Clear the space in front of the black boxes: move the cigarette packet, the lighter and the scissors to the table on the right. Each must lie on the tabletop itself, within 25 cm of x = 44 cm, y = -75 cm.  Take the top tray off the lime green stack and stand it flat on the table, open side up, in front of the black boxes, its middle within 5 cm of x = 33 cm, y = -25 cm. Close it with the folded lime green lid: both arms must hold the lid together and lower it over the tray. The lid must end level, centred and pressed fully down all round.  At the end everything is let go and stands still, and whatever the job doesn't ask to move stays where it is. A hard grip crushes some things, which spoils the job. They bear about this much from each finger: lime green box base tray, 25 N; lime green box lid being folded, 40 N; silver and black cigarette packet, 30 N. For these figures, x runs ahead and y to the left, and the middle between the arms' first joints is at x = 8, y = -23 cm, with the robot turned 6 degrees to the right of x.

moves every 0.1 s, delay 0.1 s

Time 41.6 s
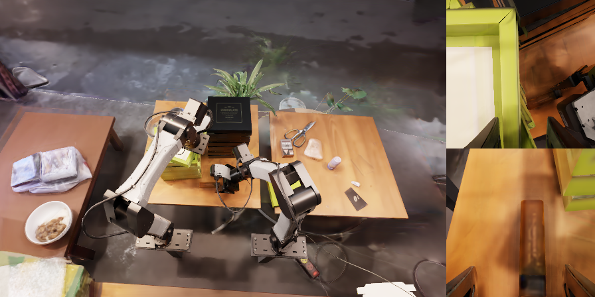C559 R499743346429570490493507600062 L488694361512594532592501461036

R500522508503505499500 L502507503506500497500
R501517506503504499500 L501501503505500497495
R502513504502503499500 L501497503505500498495
R503509503502503499495 L501497502503500498490
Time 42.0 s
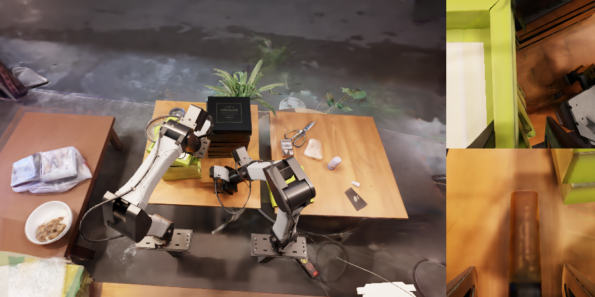C559 R498747347428569493494505600062 L489697362513593534592501461031

R503507502501503498495 L500497500502500499490
R504507500500503498490 L500497499502500499490
R504507500500503498490 L501497499501500498490
R504507500500503498490 L501497498501501498490
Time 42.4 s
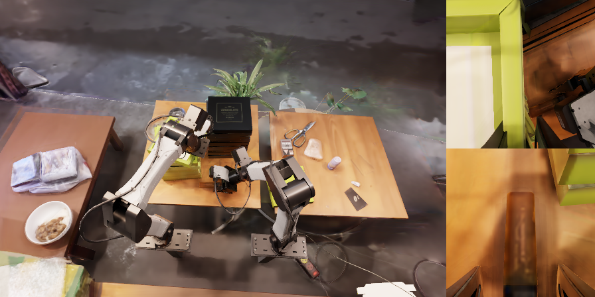C559 R498747348428569494495504600050 L488697363512592536592503461016

R504506500500502498490 L501497497501501498493
R503505499499502498490 L501497497
R503505499499501497490 L501497498
R504505498499501497490 L501497499
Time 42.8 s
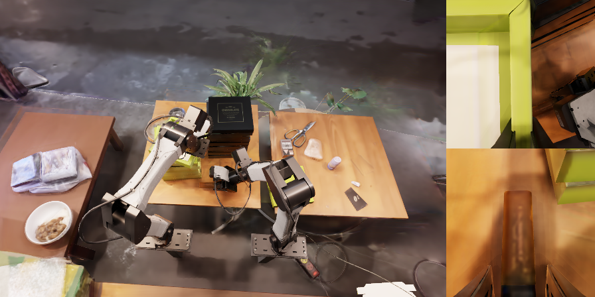C559 R498748348428569495496503600036 L488697362513592536592502461011

R504505498499501498490 L500497500
R504505498499501498490 L500497500
R504505498499501498490 L500497500
R503504498499500497490 L500498500
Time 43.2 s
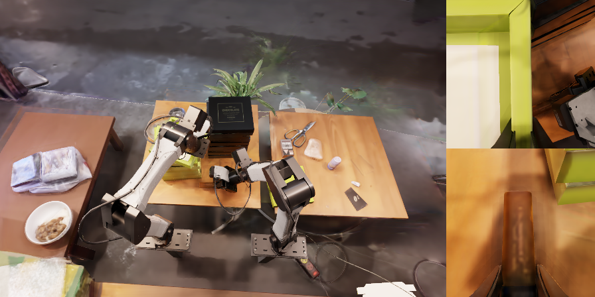C559 R498748348427568495496503600023 L489697362514592536592502461011

R503504498499500497492 L500498500
R503504499499500498495
R503504500500501498495
R502492500500501498505 L499489500
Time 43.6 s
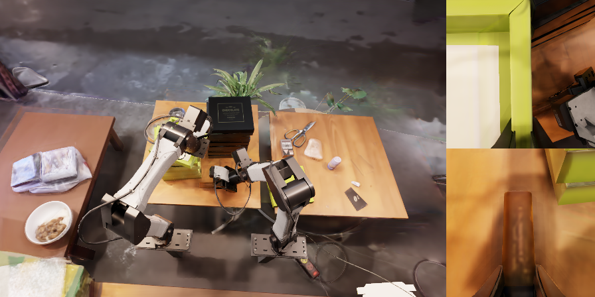C559 R498748348427568495496503600023 L488696362514592537592502461011

R502481501 L499479501
R501470501 L500470501
R498460502 L500469501
R494463503501499503500 L499486500497500502500
